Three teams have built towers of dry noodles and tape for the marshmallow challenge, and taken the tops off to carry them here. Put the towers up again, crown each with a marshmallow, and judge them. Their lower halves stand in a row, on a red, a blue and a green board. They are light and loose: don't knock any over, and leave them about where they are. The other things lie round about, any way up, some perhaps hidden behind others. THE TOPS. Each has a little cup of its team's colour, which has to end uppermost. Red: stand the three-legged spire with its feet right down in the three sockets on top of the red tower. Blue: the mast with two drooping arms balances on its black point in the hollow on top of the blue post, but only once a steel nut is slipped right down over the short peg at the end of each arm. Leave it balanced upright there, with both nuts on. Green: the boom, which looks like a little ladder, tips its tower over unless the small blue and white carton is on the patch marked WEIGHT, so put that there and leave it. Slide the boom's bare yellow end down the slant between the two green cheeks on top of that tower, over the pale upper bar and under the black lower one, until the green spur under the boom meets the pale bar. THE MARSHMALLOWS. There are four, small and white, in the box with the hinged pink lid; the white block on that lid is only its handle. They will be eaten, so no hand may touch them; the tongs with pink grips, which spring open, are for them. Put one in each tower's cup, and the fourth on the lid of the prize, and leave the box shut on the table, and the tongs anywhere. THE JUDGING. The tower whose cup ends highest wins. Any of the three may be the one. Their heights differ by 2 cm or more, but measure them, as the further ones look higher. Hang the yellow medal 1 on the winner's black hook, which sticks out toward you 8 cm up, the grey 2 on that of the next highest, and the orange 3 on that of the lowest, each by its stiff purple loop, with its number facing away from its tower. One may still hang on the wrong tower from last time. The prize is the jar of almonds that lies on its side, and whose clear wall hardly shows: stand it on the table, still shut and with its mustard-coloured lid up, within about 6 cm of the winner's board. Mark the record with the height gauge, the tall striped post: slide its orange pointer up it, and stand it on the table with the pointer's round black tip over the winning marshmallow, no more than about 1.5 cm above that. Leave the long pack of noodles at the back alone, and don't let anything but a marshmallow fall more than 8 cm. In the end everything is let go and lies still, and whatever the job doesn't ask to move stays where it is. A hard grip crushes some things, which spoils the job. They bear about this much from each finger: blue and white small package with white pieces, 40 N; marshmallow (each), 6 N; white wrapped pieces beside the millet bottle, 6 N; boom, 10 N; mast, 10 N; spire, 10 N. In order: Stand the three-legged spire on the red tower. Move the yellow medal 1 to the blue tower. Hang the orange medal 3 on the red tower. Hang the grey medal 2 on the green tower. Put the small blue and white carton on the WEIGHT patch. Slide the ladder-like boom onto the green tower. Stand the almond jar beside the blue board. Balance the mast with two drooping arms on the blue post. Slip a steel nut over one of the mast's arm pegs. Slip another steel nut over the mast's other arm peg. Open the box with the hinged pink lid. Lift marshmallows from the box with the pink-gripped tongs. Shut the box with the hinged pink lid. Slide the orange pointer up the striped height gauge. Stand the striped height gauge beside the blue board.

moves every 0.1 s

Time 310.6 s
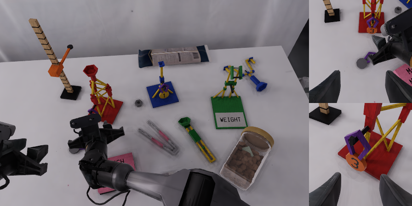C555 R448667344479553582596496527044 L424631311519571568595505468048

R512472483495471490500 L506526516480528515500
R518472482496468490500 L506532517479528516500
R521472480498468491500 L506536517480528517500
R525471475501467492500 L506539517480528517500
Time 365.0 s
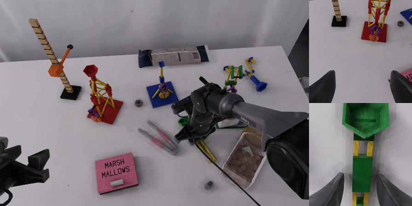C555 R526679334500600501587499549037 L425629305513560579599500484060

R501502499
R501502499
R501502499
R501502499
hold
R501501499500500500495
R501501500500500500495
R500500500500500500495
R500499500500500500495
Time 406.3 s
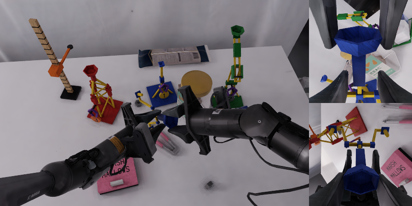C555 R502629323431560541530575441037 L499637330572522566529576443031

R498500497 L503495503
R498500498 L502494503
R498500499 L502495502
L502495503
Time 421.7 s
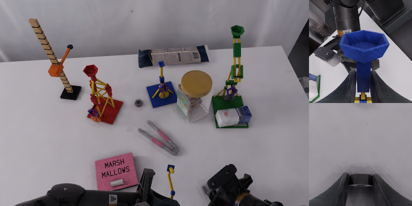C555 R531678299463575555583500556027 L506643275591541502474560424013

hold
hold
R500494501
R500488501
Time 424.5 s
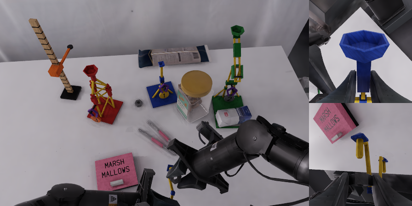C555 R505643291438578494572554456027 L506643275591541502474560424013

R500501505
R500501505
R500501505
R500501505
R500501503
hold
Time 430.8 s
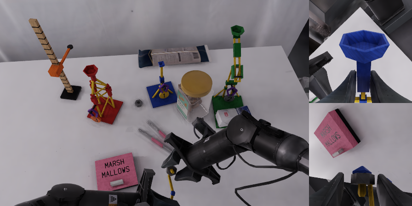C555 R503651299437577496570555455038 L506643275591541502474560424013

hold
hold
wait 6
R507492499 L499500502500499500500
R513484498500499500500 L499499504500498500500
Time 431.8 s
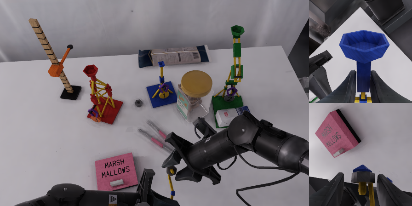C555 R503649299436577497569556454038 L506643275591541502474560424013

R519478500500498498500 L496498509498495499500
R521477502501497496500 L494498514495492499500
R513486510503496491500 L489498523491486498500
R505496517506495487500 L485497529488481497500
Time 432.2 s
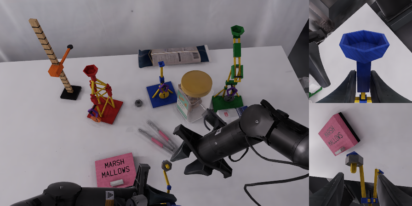C555 R508643301440580498572554456038 L504642280591540508482557420013

R496505525509495483500 L479496536485476495500
R491512529510495481500 L476495540483473493500
R484514537513496481500 L471495543482471492500
R478514544516496481500 L469494543482471491500
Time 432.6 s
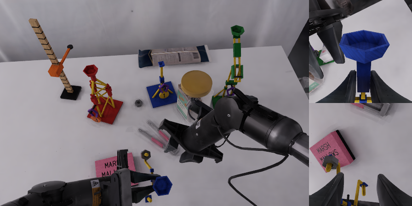C555 R504646310456590505584543466038 L495641292589537528510544411013

R472515550520497482500 L467495541483471490500
R469516554521498482500 L466495539484472489500
R470519559523499481500 L465496537485472489500
R473521562524500481500 L464496537486473489500
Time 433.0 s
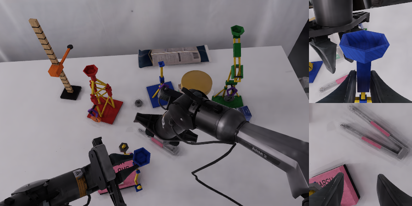C555 R494653326474593524592532478038 L484640304581534548541527413013

R479523563525500480500 L462496536486473488500
R482524564526499479500 L460497535486473488500
R483522562527497479500 L458498534486473487500
R482519560529496480500 L457498534487473487500
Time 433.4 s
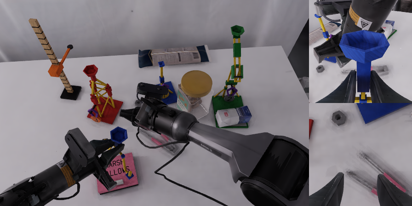C555 R488662345493587549598515486038 L471638315569531565566509426013

R480515554528495483500 L457498532487474487500
R478511549527493485500 L458498530488475486500
R479508541523493488500 L461498527490478487500
R481507535520494490500 L465498524492480488500
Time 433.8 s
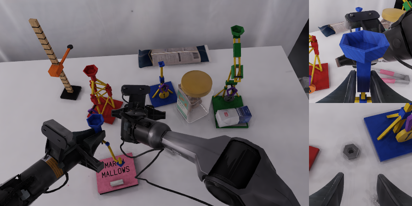C555 R481669359502571570600503495038 L459637323555530578583492444013

R488507529513496494500 L471499520494484491500
R494508525508498497500 L476499516495487492500
R498504517504499499500 L483500511496491495500
R500500511 L490501507497494497500
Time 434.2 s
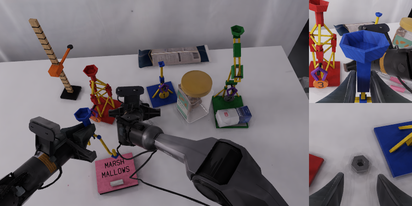C555 R478672364501566575600500498038 L453637326548529582587483454013

R501497508 L494502505498496499500
R500495506 L494502505498497499500
R500496506 L495502504
R501496506 L496501504
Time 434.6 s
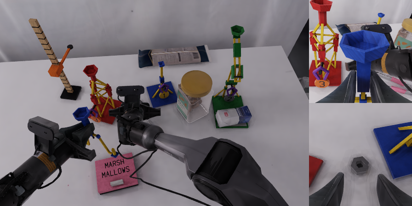C555 R479672365501566575600500498038 L452637326548529583588482456013

R500496506 L496502503
R500496506 L496502503
R501496506 L496502503
R501497505 L496502503
R501497505 L497502503
R501497505 L497502503
R501497505 L497502503
R501497505 L497502503
R501497505 L497502503
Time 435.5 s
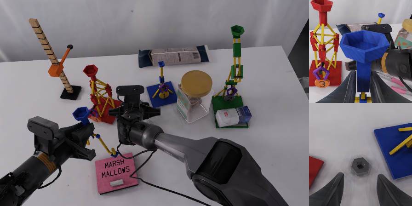C555 R478672365501565576600500498038 L452636326547529583588482456013

R501498505 L497502503
R501498504 L496502503
R501499502 L496502503
L497502503
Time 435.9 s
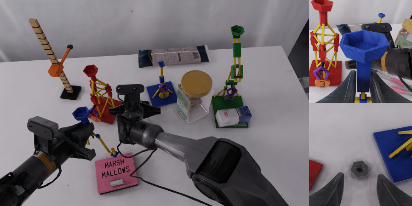C555 R479671366501564576600500498038 L452637327547529583588482456013

L497502503
L497502503
L497501502
L497501502
R500505507 L497501502
R500509512 L497501502
R501510513 L497501502
R501510511 L498501502
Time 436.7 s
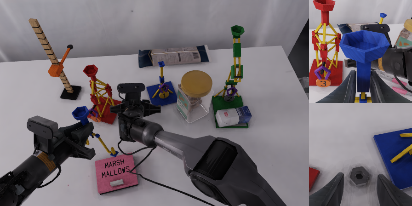C555 R479674370502564577600500497038 L451637327547530583588481457013

R500509509
R499508508
R499507507
R498504504
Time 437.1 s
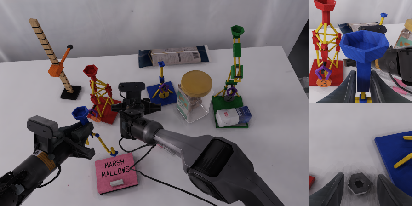C555 R479676372502564577600500497038 L451637327546530583589481457013

R498505504
R498505504
R499507505
R500505503
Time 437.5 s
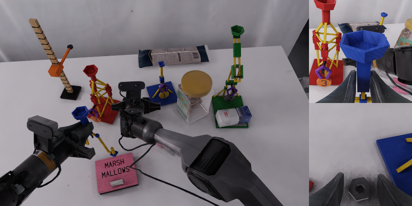C555 R479677374502563577600500498038 L451637327546530583589481458013

R500503501
R499502499
R498501499
R498501499
R498501499
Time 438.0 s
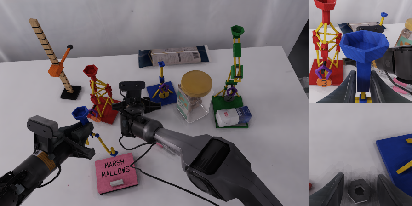C555 R479677375502563577600500498038 L451637327546530583589481458013

R498502498
R499502498
R499502498
R499502498
R499502498
R499502498
R499502498
R499502498499499500495
R499502499499499500495
R499502499499499500490
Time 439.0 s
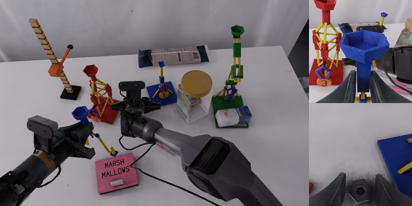C555 R478677375501564577600500498032 L451637327546530583589481458013

R500502498499500500490
R500502498499500500490
R500502498499500500490
R500502498499500500495
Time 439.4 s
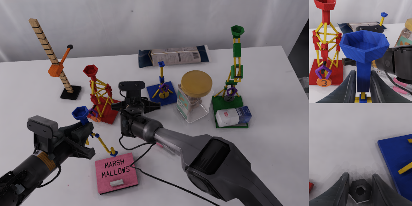C555 R478677375501564577600500498026 L451637327546530583589481458013

R500502498499500500495
R500502498499500500495
R500502498499500500505
R500501499
R500501499
hold
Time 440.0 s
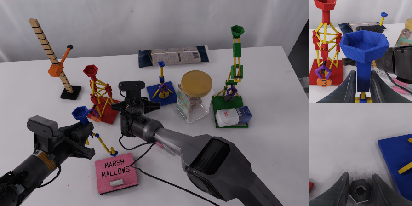C555 R478677375501564577600500498026 L451637327546530583589481458013

hold
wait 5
R501491499
R501482499
R500470495498498499500
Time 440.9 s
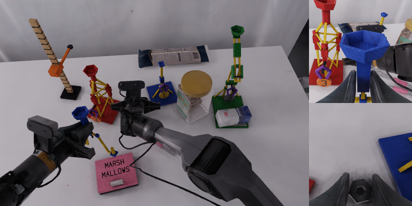C555 R478676374500565576600500499026 L451637327546530583589481458013

R498458492497496498500
R494455481493489496500
R490458470489483495500
R487462460486477495500
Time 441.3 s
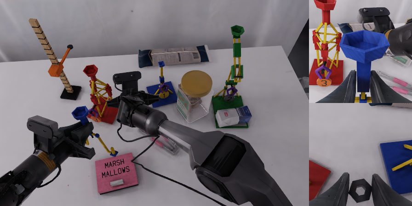C555 R476664368494572569599498512026 L451637327546530583589481458013

R488466454485474495500
R491467451485472495500
R493465449486472497500
R493465448488470499500
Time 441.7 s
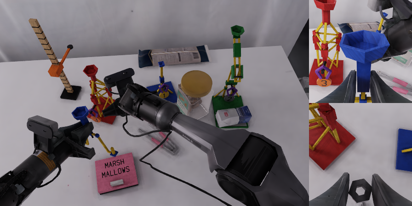C555 R474654352480584550591498541026 L451637327546530583589481458013

R493465447489470500500
R490469449492468503500
R488473450493468505500
R483477453496467508500
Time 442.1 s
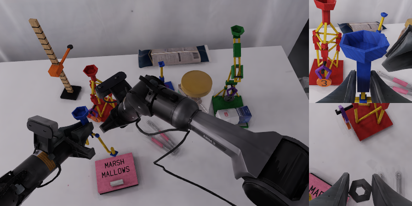C555 R470645334462587530571507570026 L451637327546530583589481458013

R478479456498467511500
R477482463501471513500
R475483470504474515500
R480492479505481513500
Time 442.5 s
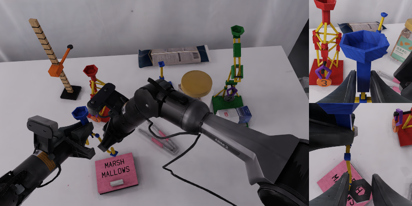C555 R463642321444582512544516589026 L451637327546530583589481458013

R485501485505487511500
R492508491504493507500
R496511494503497504500
R498505497503499502500
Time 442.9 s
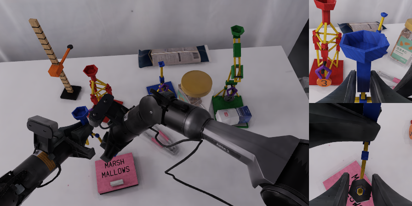C555 R462646317438578508535518592026 L451637327546530583589481458013

R498498500503500502500
R498494501502500502500
R498493500
R498493500
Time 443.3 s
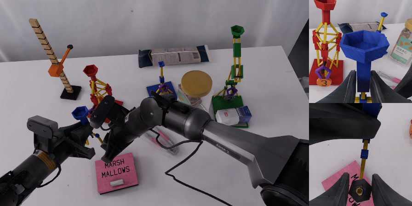C555 R462647317438578508534517592026 L451637327546530583589481458013

R498493500
R499494500
R499494501
R499494501
R498494500
R498494500
R499494500
R499494501
R498493501502501501500
R497493501502501500500
R497495501
R498496501502501499500
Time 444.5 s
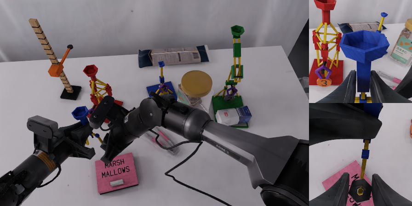C555 R462647317438578509535517592026 L451637327546530583589481458013

R499499501501501498500
R499501500500500498500
R499501500
hold
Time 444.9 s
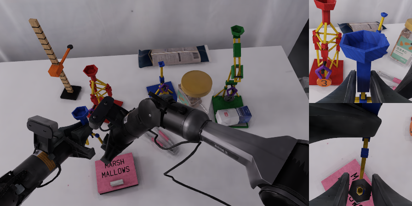C555 R462648317440579509536517592026 L451637327546530583589481458013

hold
R499498500
R499497500
R499498500
R499498500
R499498500
R499498500
R499498500
R499498500
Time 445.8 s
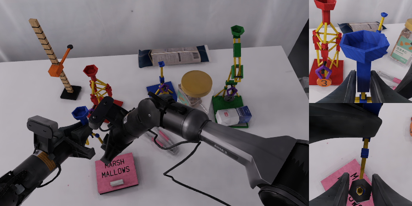C555 R462647317440579509535517592026 L451637327546530583589481458013

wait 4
R500503499
R500506499
R501509498
R501512498
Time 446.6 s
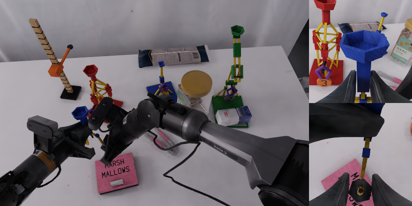C555 R462648317440580509535516592026 L451637327546530583589481458013

R501513498
R500512498
R501512498
R501513498
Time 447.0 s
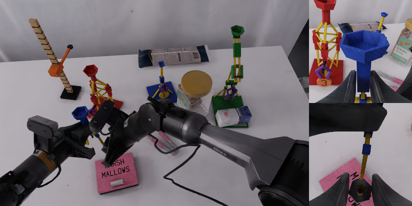C555 R462650317440579509535516592026 L451637327546530583589481458013

R501512498
R501511498
R501507498
R501505499
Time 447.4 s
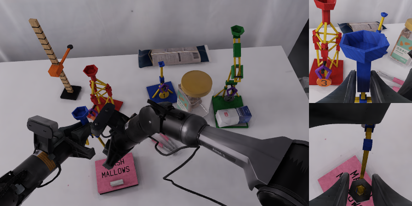C555 R462652316440580509535516592026 L451637327546530583589481458013

R501505499
R501504499
R501504499
R501504499
R501504499
R501504499
R500503499
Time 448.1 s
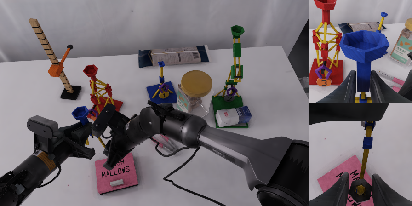C555 R462653316440579509535516592026 L451637327546530583589481458013

hold
hold
hold
R500501500500501500514
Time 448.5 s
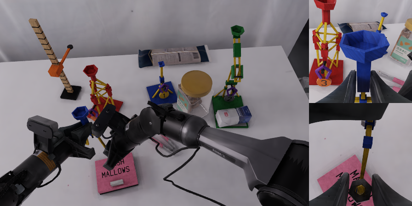C555 R462653316440579509536516592028 L451637327546530583589481458013

R500501500500501500511
R500500500500501500506
hold
hold
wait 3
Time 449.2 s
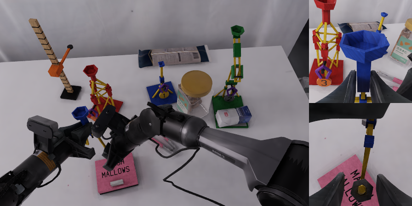C555 R462654316440579509536517592037 L451637327546530583589481458013

hold
hold
R508491500
R515483499 L499499500
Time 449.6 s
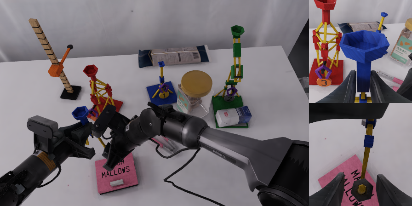C555 R462652315440579509536517592037 L451637327546530583589481458013

R525475500501502500500 L500491507504499502500
R532471501501503500500 L500483514508498503500
R543481513505511500500 L499471523513497505500
R550492522509518500500 L500464529516496506500
